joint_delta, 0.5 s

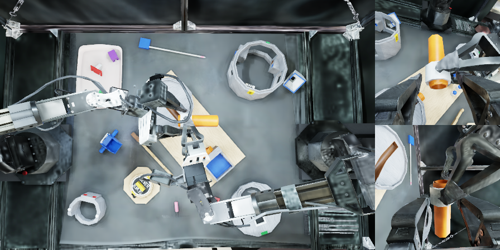R joints 17 19 4 -73 85 28, 70 -5 232, 92 25 -30, 31 0 95, 37. L joints 22 -7 30 -72 28 66, 80 6 235, -15 -87 -47, -95 0 30, 52. Camera 7 6 846, 10 -2 -99, 0 -100 2

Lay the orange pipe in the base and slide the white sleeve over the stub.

R500500500497501500463 L521463519527525478501
